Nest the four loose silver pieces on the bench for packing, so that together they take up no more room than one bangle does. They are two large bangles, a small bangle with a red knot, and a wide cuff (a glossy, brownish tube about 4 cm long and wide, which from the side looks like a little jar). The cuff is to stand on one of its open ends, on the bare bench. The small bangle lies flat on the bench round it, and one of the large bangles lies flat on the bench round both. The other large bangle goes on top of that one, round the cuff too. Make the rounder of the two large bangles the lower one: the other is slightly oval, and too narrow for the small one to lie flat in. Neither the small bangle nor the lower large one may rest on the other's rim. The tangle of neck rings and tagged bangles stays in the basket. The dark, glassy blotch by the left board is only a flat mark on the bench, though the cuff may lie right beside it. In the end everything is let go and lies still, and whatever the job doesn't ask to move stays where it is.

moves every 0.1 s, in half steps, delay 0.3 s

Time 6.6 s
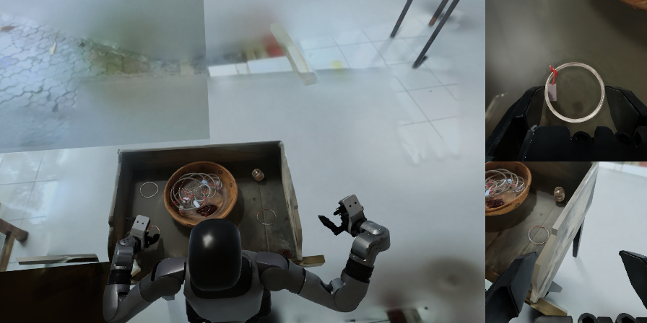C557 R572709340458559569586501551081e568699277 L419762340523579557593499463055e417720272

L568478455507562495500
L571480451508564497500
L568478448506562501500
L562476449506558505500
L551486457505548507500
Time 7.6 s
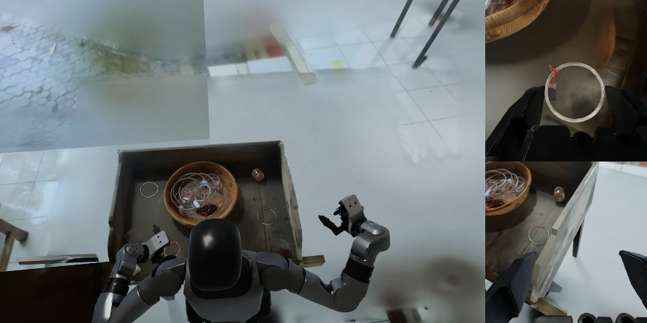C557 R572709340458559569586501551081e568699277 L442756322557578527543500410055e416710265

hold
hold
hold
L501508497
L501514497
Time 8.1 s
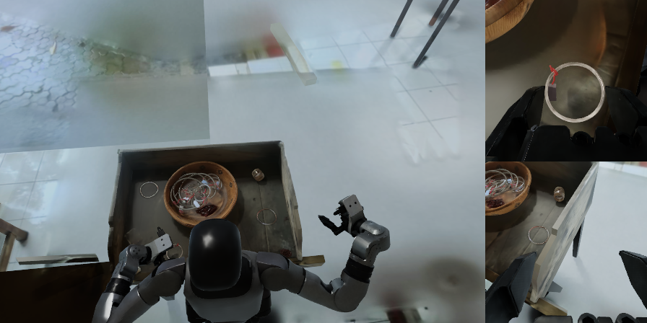C557 R572709340458559569586501551081e568699277 L443757321557578526540501408055e417710265

L499524498
L500530500
L502530499
L501526497
L501518497
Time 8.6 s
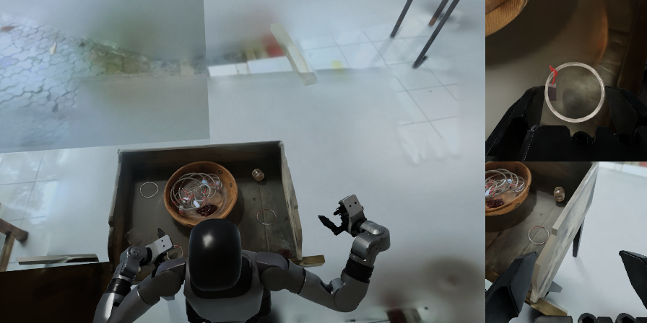C557 R572709340458559569586501551081e568699277 L443760321557578526541500409055e417711265

L502512499
L503506501
hold
hold
hold
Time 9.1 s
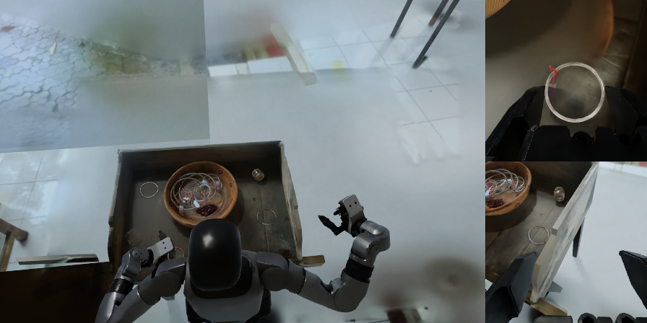C557 R572709340458559569586501551081e568699277 L443764321557578526541500409055e417713266

L500500500500500500526
L500500500500500500526
L500500500500500500516
hold
hold
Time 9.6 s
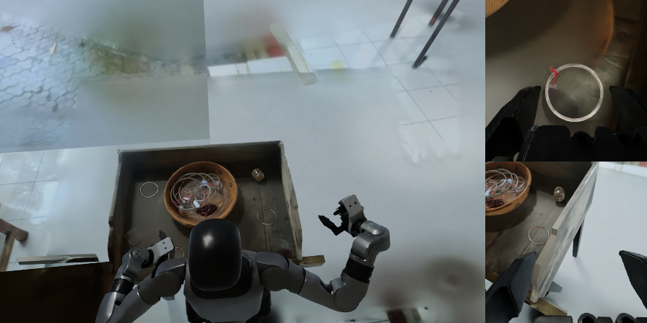C557 R572709340458559569586501551081e568699277 L443764321557578526541500409079e417713266

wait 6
L500496500
L500494500
L500486500
L500480500
L499476506501496497500
L497476514503490493500
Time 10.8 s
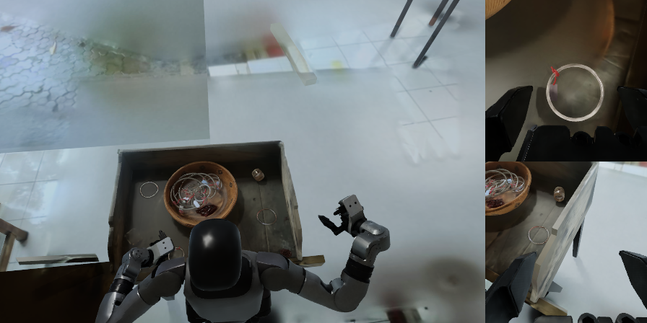C557 R572709340458559569586501551081e568699277 L443763321556578526541501409080e417713266

L489464540504476488500
L477452562507464483500
L466440592508454480500
L458436607508448477500
L452440614503448476500
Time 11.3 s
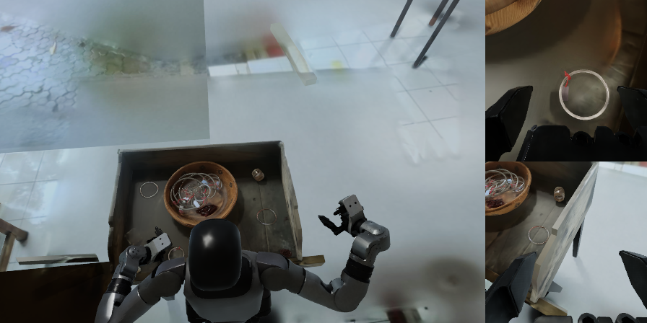C557 R572709340458559569586501551081e568699277 L441757327557574535551501414080e416713268

L448448611500448476500
L447458610498450477500
L448466604497450478500
L450476600494452480500
L450482596490454482500
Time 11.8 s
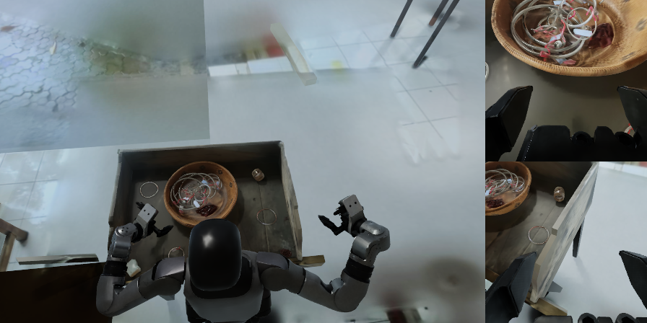C557 R572709340458559569586501551081e568699277 L431744353550562561579496439080e413717282

L448496590487454485500
L446506587485454489500
L443532579478452496500
L439554574471450503500
L438584548465454517500
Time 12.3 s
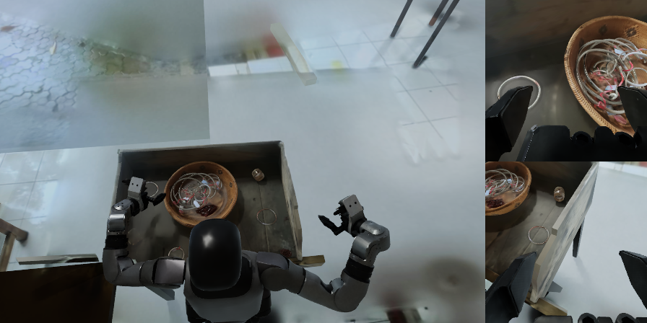C557 R572709340458559569586501551081e568699277 L421739377533559574594485470080e414718302

L442602526464458525500
L453588513471470528500
L464562515481480528500
L473530514490488521500
L482512513496494512500
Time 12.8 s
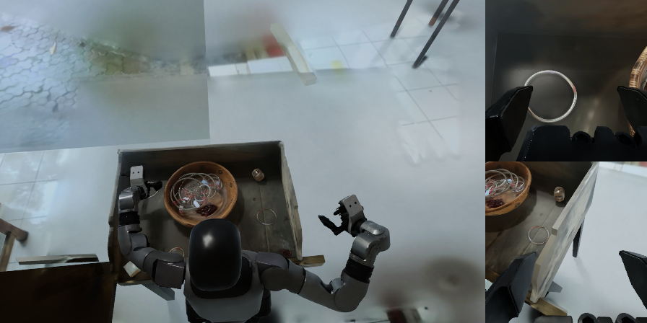C557 R572709340458559569586501551081e568699277 L412756387505576564599490504080e420718318

L489494512500498507500
L495488511
L500486510
L502484510
L502484510
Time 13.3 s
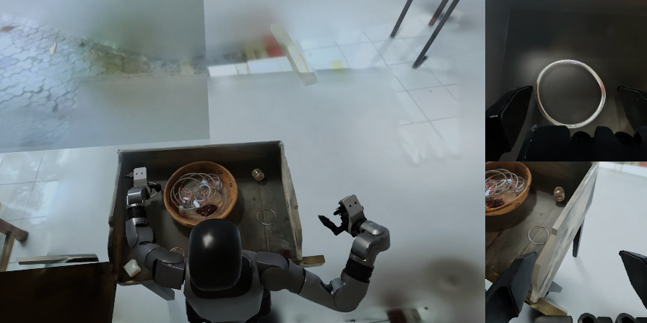C557 R572709340458559569586501551081e568699277 L408762388494581559600500510080e424719322

L502484510
L501486509
L499490506
L498496501
hold
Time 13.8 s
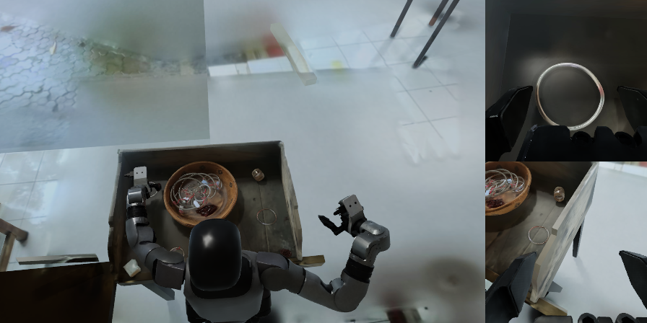C557 R572709340458559569586501551081e568699277 L408760389494580560600500509080e424719322

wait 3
L497506495
L493510493
L494512495
L493514497
L494514499
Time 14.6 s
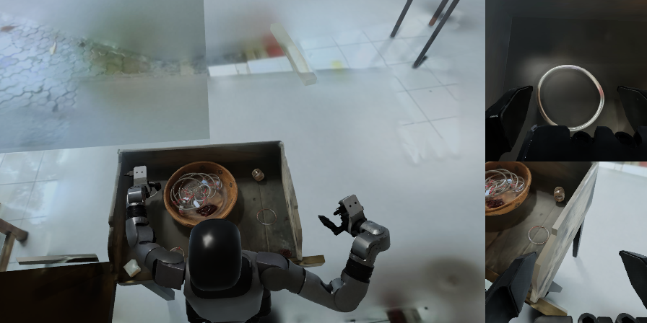C557 R572709340458559569586501551081e568699277 L408761388494580560600501509080e424719322

L498510501
L503508501
L504504502
L503502501
L503504501
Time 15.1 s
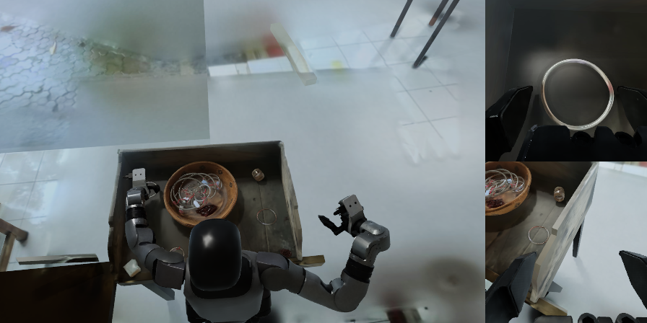C557 R572709340458559569586501551081e568699277 L406763388494579560600501509080e423719322

L503504501
hold
hold
hold
hold
L502504499
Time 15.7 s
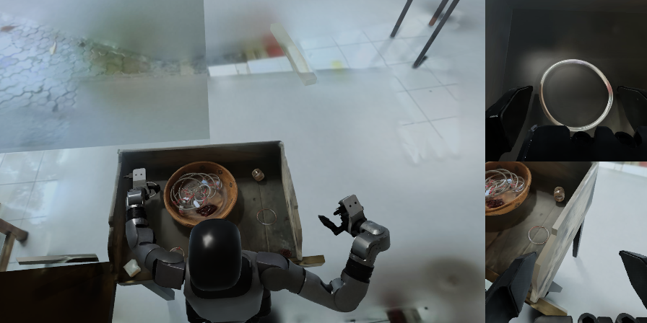C557 R572709340458559569586501551081e568699277 L407763388494579561600501509080e424720322

L502506499
L500508500
L498508501
L497508499
L500506500
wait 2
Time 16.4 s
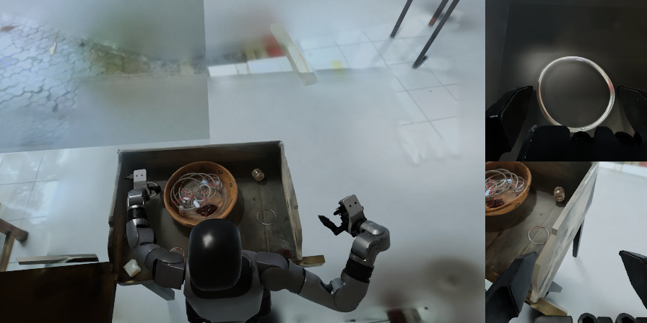C557 R572709340458559569586501551081e568699277 L407765388494579561600500509080e424720322

hold
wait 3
L500500500500500500486
L500500500500500500486
L500500500500500500491
L500500500500500500491
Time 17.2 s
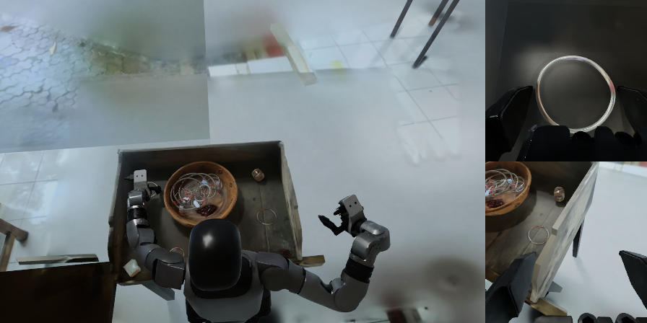C557 R572709340458559569586501551081e568699277 L407765388494579561600500509076e424720321

L500500500500500500491
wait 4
L500496500
L500490500
L502486496
L501482494503502501490
L504472485505510504490
L510464476506516505490
L516456460508524509490
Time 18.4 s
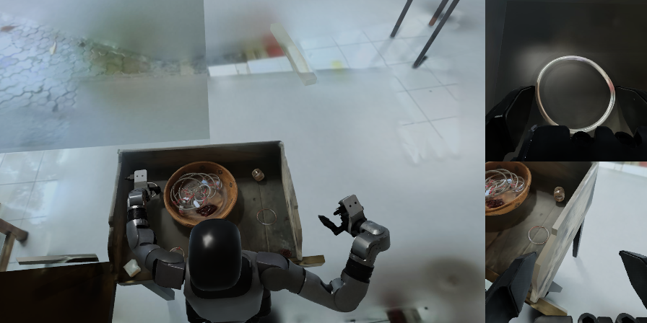C557 R572709340458559569586501551081e568699277 L407765386494580560600502507075e422721318

L522452448511530509490
L528448435511536509490
L533446428513540508490
L539450427512540506490
L541452430512540506490
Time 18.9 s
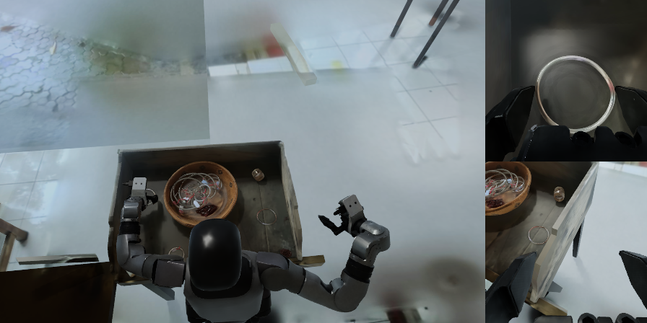C557 R572709340458559569586501551081e568699277 L408760372499579561599511488075e416720303

L545454432511540505490
L546458429509540503490
L556460427508542502490
L558464423507542503490
L573472415502546499490
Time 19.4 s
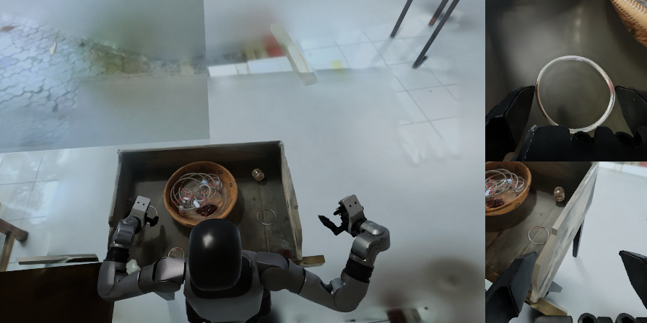C557 R572709340458559569586501551081e568699277 L416756353513579559592513463075e412715284

L581480410499548496490
L584490415497546492490
L584500417496544491490
L568510433495538489490
L556518444493532490490
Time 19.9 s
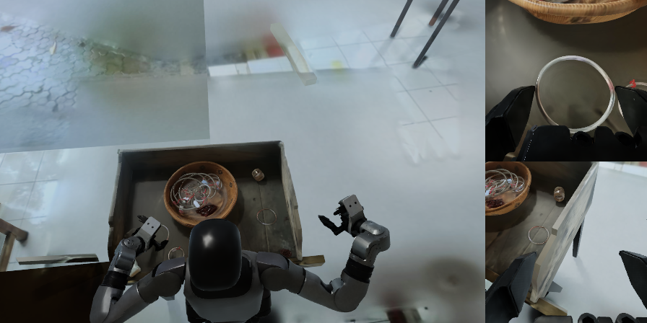C557 R572709340458559569586501551081e568699277 L434753331537579548573507432075e415709267

L534518462494522492490
L519518472494514495490
L507512483495504496490
L502508489
L500504493
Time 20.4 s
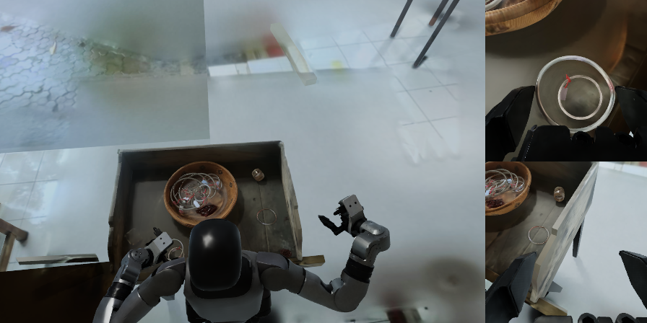C557 R572709340458559569586501551081e568699277 L443756322550578538559502419075e418707262

L500504493
L498502494
L498502494
L498502494
L498502497
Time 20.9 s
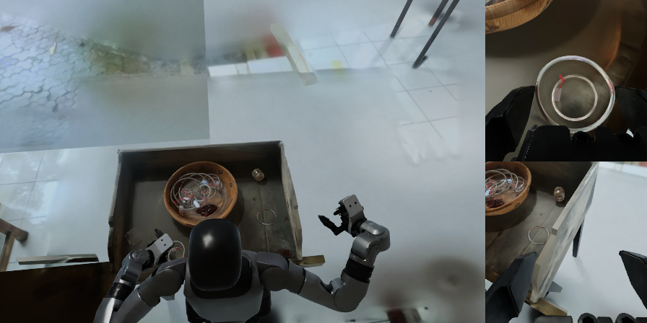C557 R572709340458559569586501551081e568699277 L443756322551578537558501419075e418707261

hold
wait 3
L500506500
L502512499
L502524499
L502532499
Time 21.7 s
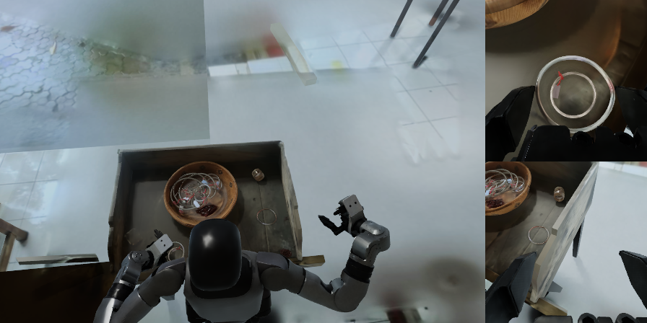C557 R572709340458559569586501551081e568699277 L443757321551578536559499419075e418707261

L502532499
L502528499
L502520499
L502514499
L502508499
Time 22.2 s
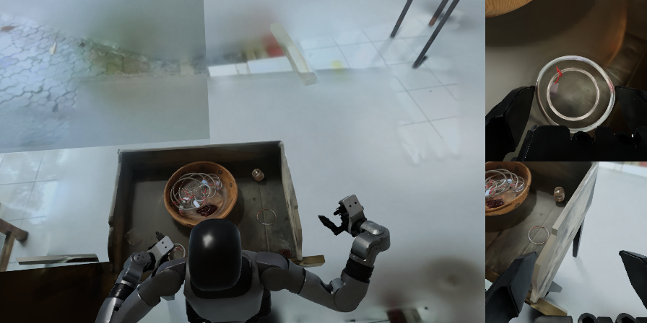C557 R572709340458559569586501551081e568699277 L443763321551578536559499419075e418709262

L500504500
hold
hold
hold
hold
